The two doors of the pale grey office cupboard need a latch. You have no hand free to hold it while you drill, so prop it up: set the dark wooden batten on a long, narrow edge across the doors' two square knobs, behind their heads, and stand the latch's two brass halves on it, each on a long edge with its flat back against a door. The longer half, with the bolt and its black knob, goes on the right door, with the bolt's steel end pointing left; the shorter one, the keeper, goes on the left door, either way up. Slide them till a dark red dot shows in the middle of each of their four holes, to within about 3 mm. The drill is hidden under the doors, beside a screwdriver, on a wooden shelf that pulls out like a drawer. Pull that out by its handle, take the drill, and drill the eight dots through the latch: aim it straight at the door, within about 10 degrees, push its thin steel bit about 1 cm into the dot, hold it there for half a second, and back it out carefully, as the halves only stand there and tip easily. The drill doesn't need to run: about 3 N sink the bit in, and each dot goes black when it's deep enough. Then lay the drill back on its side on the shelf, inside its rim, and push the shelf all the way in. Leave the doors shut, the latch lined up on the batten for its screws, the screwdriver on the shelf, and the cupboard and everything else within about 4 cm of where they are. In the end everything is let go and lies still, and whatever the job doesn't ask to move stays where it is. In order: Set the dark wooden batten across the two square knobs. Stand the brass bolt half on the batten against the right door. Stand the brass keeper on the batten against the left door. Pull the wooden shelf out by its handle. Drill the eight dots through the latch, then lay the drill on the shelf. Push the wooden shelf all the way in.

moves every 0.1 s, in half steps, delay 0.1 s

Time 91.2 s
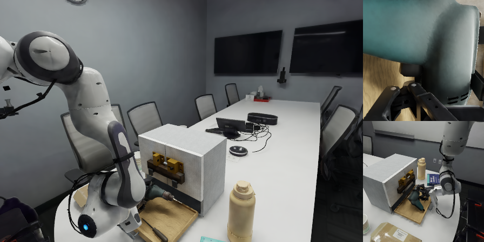C518 R462638421534537586527408529067e416497366

R500424506511498493490e498448459
R502428506511498495490
R503430505511498495490
R504430507511498495490
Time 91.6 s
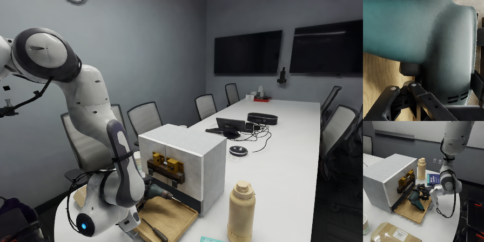C518 R461637421534537587526408529067e416495364

R502430508509498496490
R504432507509500496490
R506440509509500496490
R509450510509500496490
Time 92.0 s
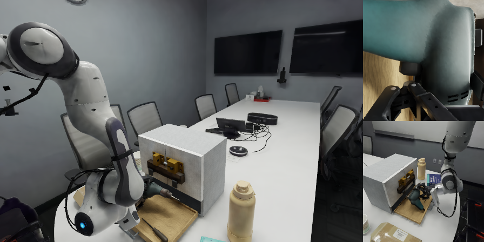C518 R460633420533536587526408528067e416492362

R512466513507500494490
R516480514505502495490
R516494512
R513504509
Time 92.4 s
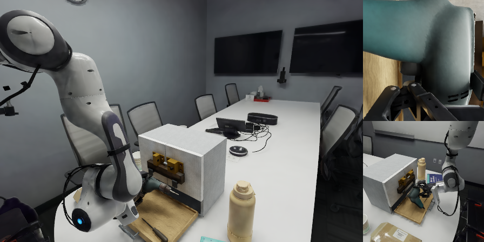C518 R460627421533533588524406526067e415488360

R512510505
R510510506
R509512504
R507512504
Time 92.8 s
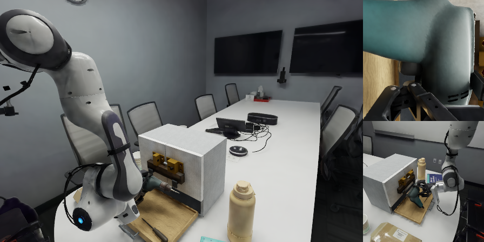C518 R461627421534532588524406525067e415488360

R505512503
R501510502
R499508502
R498502501
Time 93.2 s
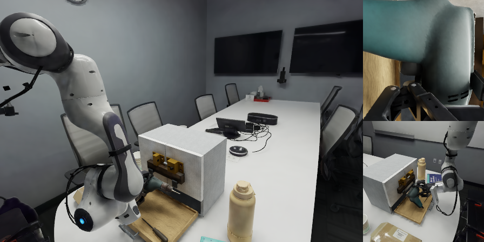C518 R462628422535532588524406525067e415489360

hold
hold
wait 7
R485474491502488499490
R471452483504474499490
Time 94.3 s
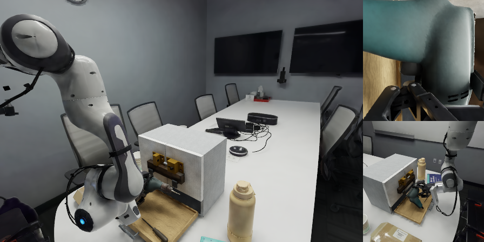C518 R462629422534532588524406525067e415489360

R451436471506460500490
R440426460506452500490
R432428452507450502490
R429432448505448505490
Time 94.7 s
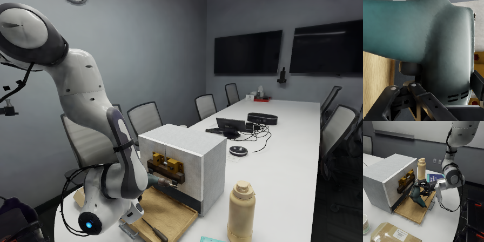C518 R455622420517530594516405527067e415486357

R429440450506448507490
R432448452506448507490
R437454456508448506490
R442458459508446506490
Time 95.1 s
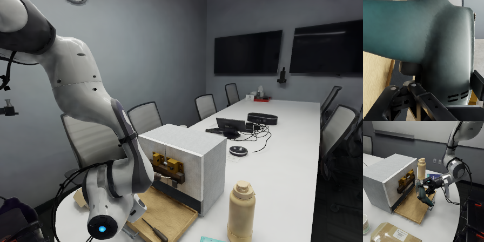C518 R445615414490528596507404529067e415482353

R450464466507446504490
R457468470505446505490
R465474476505446505490
R470478481505444505490
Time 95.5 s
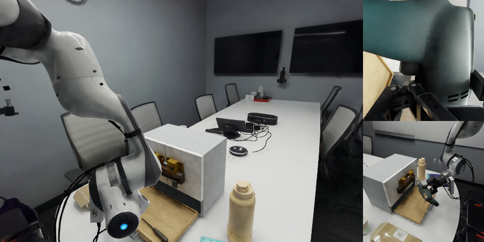C518 R435610409465525590499403526067e415481351

R476486486504444507490
R480494489504442507490
R486500493502442508490
R489506497502442508490e537558521
